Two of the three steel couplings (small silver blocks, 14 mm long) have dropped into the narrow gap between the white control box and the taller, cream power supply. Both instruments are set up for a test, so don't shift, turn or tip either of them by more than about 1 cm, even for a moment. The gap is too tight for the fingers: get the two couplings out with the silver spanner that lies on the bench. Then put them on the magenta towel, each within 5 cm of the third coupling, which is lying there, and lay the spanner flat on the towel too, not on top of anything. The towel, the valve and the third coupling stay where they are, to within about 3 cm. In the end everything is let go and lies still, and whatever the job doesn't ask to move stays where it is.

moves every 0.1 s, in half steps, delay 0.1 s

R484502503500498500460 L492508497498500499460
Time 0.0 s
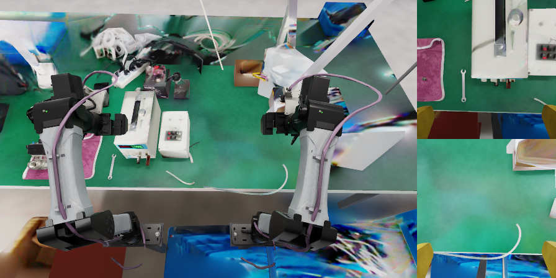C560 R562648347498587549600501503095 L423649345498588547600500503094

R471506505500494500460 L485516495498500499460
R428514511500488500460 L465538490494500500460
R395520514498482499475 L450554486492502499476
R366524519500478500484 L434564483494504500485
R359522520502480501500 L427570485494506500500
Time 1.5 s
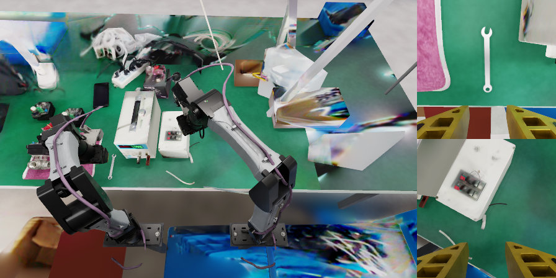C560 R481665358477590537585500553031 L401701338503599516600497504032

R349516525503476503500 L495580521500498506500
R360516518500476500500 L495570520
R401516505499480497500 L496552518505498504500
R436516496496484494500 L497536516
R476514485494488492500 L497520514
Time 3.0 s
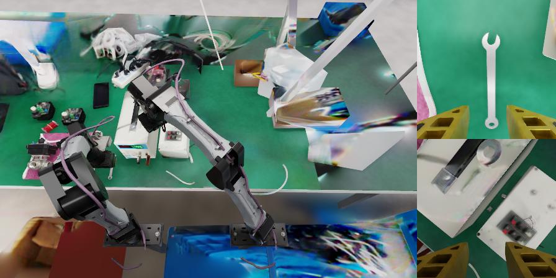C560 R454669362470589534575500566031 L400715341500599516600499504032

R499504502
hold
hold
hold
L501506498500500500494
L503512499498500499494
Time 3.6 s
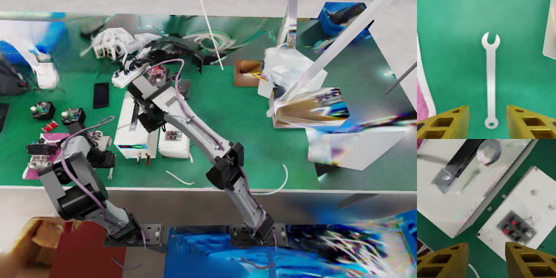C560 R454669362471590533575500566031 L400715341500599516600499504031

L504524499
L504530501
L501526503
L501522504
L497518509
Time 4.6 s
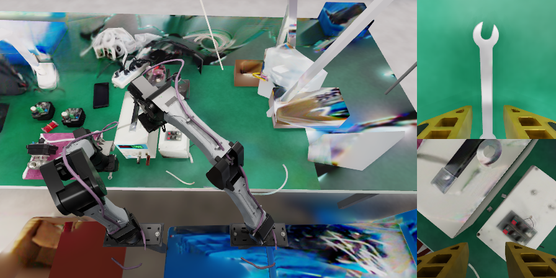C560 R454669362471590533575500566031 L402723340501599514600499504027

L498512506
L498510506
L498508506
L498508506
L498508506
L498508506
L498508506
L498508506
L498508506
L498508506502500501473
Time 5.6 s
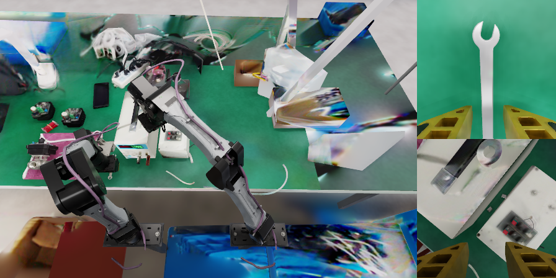C560 R454669362471590533575500566031 L402724340501599515600499504027

L498508506502500501473
L501508503501500498490
L502508501501500498492
L502508501501500498492
L504508501501500498492
R503500497501504504488 L502494501
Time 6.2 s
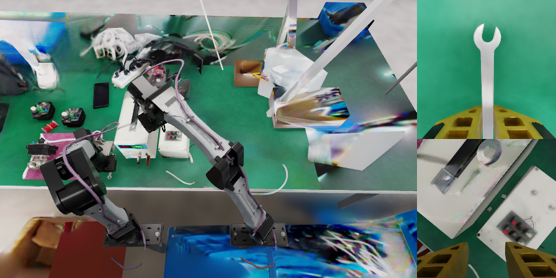C560 R454669362471590533575500566031 L401724340500599515600500505009

R506500496501506509488 L502480501
R517494489506514519493 L501442498
R519462488515520535500 L497404497
R523438489522528552500 L495358502
R517426495529534563500 L493330508508502501492
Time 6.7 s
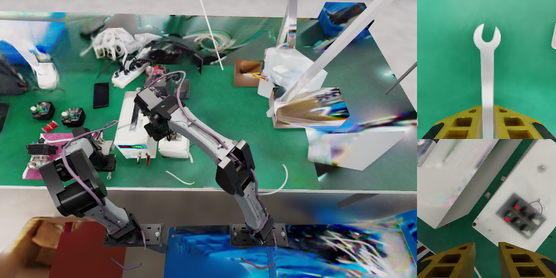C560 R460679357472591532579503561020 L401715340501599514600499505009

R513434500528536565500 L505322504504502495492
R509444503526538564500 L519326494500502487492
R511450506524538564500 L549342498498502476492
R515452505524540564500 L575356503499502468492
R518446504526540564500 L613388516499500460492
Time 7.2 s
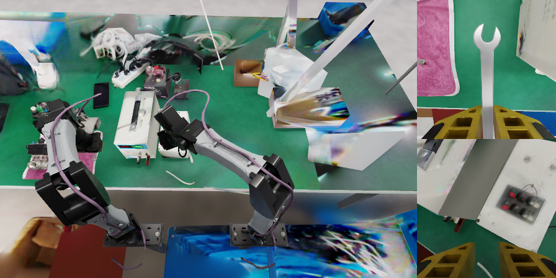C560 R466679352457578546586520547020 L400685345501598520600498504009

R516442502526540564500 L642418531498500453492
R512438502528540565500 L662446540497498448492
R509440503527542567500 L667456550500496447492
R501442509527544569500 L667466557503492448492
R497442514527546569500 L663470560505490449492
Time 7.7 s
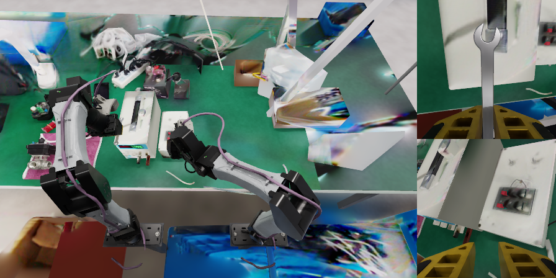C560 R472681348450559563586541530020 L427671353524595520597475500009

R489438519527548573500 L658480564508490452492
R488436521527552575500 L652488568510490455492
R490438522527550575500 L639496568511490457492
R492448523524548570500 L629502562510490461492
R499458521518540557500 L597500555508490467492
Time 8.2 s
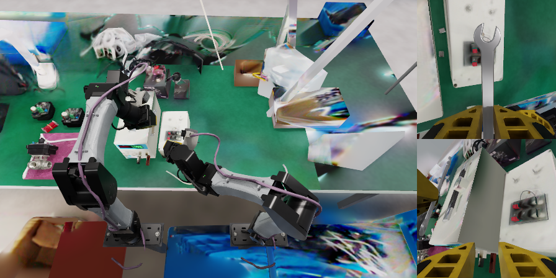C560 R469679348452534581574565517020 L457671362545587522589454502009

R504456518515532548500 L573494547509492474492
R508454513513524534500 L541488535509494480492
R507462509508516524500 L523488525507498486492
R506476506505510515500 L513488517506500489492
R505484504503506510500 L511490512505502491492
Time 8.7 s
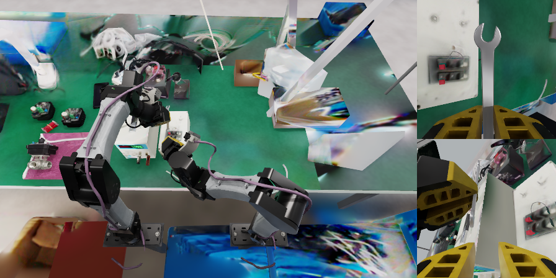C560 R469675351459519589561578511020 L467672367553581525583445505009

R503488503504504508500 L509490512505502493492
R503490503502504505500 L509490510506502494492
R502492501502504505500 L507492509504502495492
L506492506
L503494503
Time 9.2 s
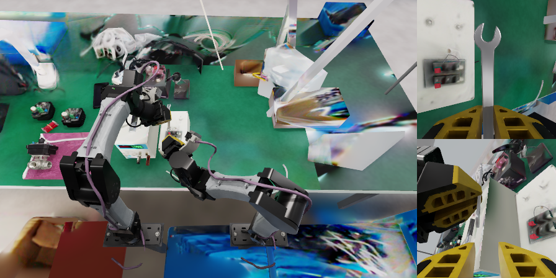C560 R469673351460516590559580511020 L468672368555579526582442504009

L501494503
L501494503
L499494502
L499494502
L499496502
hold
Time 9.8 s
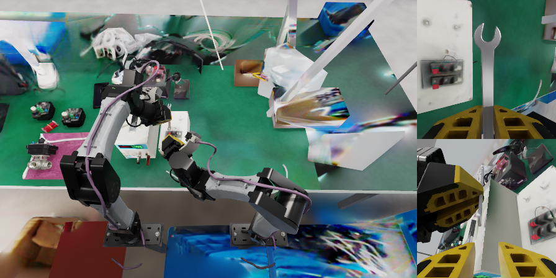C560 R469673351461516591558580511020 L468671369555579526581442503009

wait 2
R495500507
R493496513
R489490524
R486480533500500500500
R483474536
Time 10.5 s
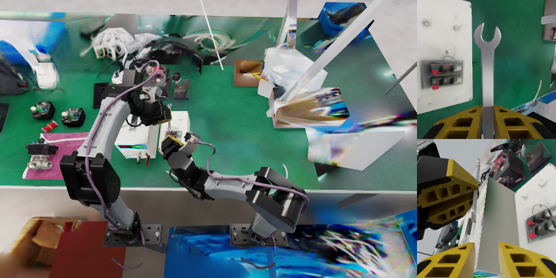C560 R468675352461517590559580511020 L468671369555579526581442503009

R487478530
R493486525
R494490523
R494490528
R494488528
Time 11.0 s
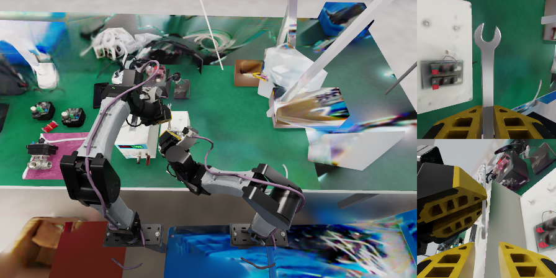C560 R466673356461517590559580510020 L468671369555579526581442503009

R496488524
R495486521
R495486521
R495486520
R497488516
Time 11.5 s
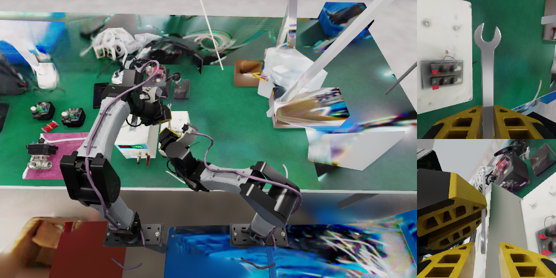C560 R466673358461517591558581510020 L468671369555579526581442503009

R498488512
R498488512
R498488512
R499490508
R499496504
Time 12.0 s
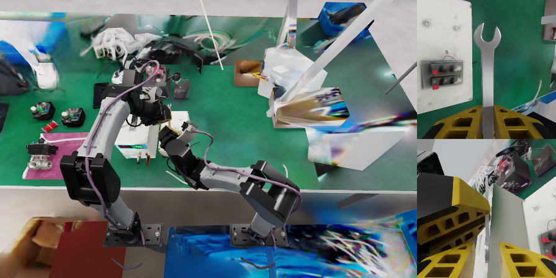C560 R466671360461517590559580511020 L468671369555579526581442503009

hold
hold
hold
hold
R500498500499500502481
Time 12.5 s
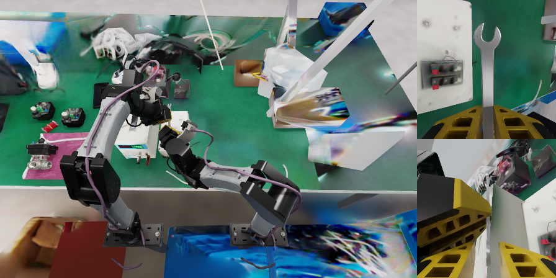C560 R466672360461517590560580511020 L468671369555579526581442503009

R500498500499500502481
R500498500499500502494
R498496499
R498496499
R498496499
R498496499 L500500500500500500514
R498496499 L500500500500500500514
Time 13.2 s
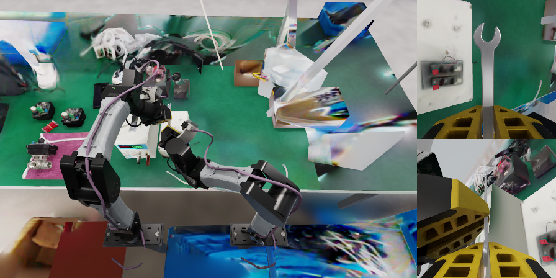C560 R466672360461518590560579510003 L468671369555579526581442503010

R498496499 L500500500500500500512
hold
hold
hold
L496494501502502501500
L493488502
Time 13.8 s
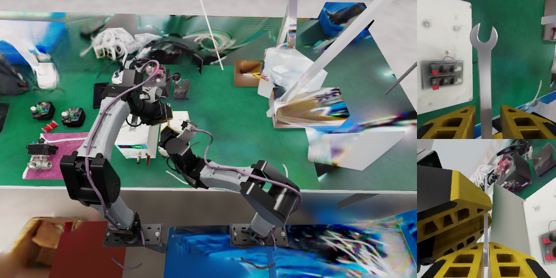C560 R465672360460518590559580511003 L468671369555579526581442503021

R508500496508492494498 L485476499508510501500
R515500495517484489498 L480466495512516502500
R527504488533470480498 L479468493522534504500
R536504481543458473498 L481470493530548504500
R535488474555450471498 L484476490540564506500
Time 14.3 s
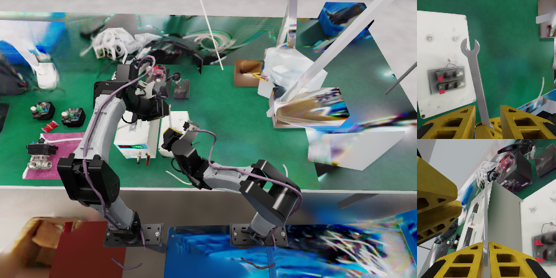C560 R468676360455516588563575519003 L465665370556578530583445489021

R528466468562442473498 L485480488547576506500
R520458462568438475498 L483486481550582507500
R520460456569434473498 L484486473555586507500
R519464452569434471498 L490492463555586507500
R517472447568434471498 L494494456553586506500
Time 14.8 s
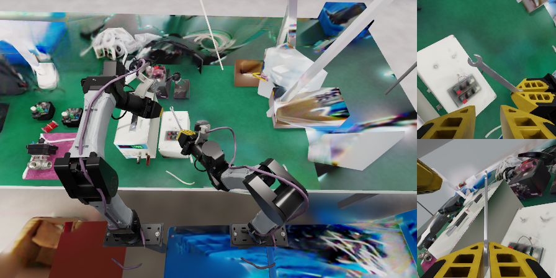C560 R479677360430503571563550560003 L460661368563573526567465435021

R516478442568432471498 L496498450554584504500
R517486440568430469498 L495500443554584504500
R519496439567430466498 L504510434552582502500
R522510438564430463498 L514518424549580500500
R519516439559432464498 L527524418544576501500
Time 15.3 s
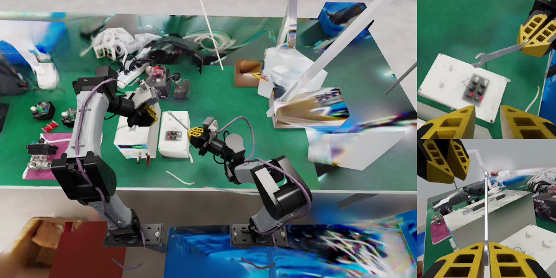C560 R486674356410496543542513590003 L459663361569571517527497404021

R520516443557434465498 L531516418547570500500
R515520450544444471498 L531506430539556497500
R512522453532454475498 L529500442532544494500
R506520460518468485498 L523496464517528493500
R503514467510480491498 L518496474507516492500
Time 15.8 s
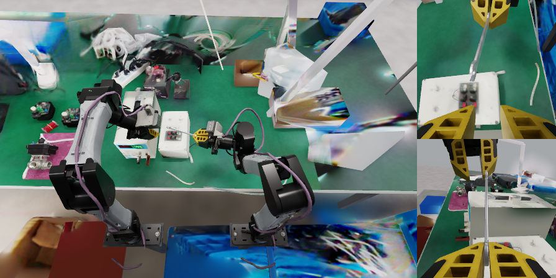C560 R490674352401503517516483597003 L461666352570571510495519402021

R502508475504488495498 L514494479501508492500
R502502484503492497498 L511494481497504490500
R503500486 L511494481495502490500
R502498488 L511494481493500489500
R503496492 L511494481493500491500
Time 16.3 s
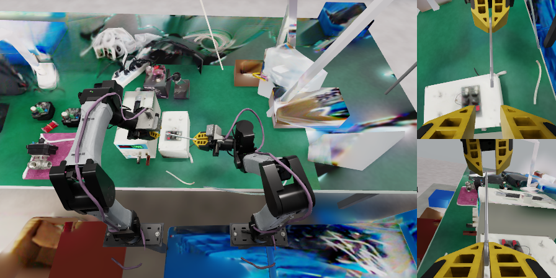C560 R490676349401505510509480597003 L462666351571570509490524403021

R502498494 L508494484494498494500
L504494489495498496500
L502498494
hold
hold
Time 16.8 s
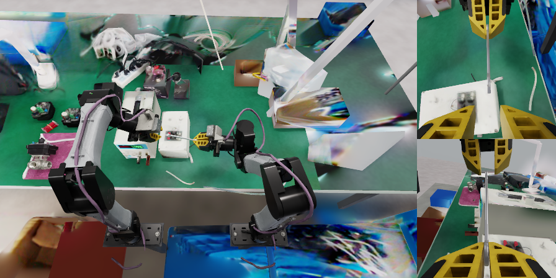C560 R490675348401505509508479597003 L463665349573567508490522403021

hold
hold
hold
L510504501
L522508499
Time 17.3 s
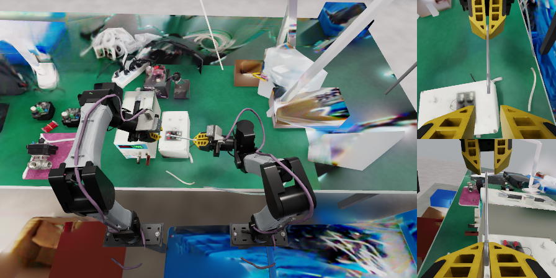C560 R490675348401505509508479597003 L463665349573567508491521403021

L530510500502500501500
L527508501
L521502505508496501500
L516502508508496501500
L516502510506496500500
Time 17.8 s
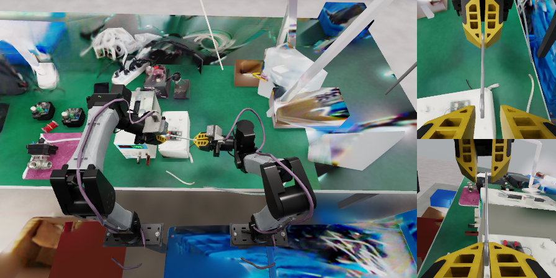C560 R490675348401505509508479597003 L469667347574567506491519402021

L511500512506498500500
L511502510506498500500
L512502508506498500500
L513502507506500502500
L508498507508500503500
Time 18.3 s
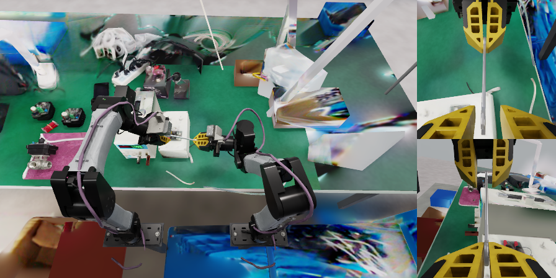C560 R490675348401505509508479597003 L471668347574567507492519402021

L501498509508500503500
L497498508508498503500
L497498508508498503500
L497498508508500503500
L498498506506500502500
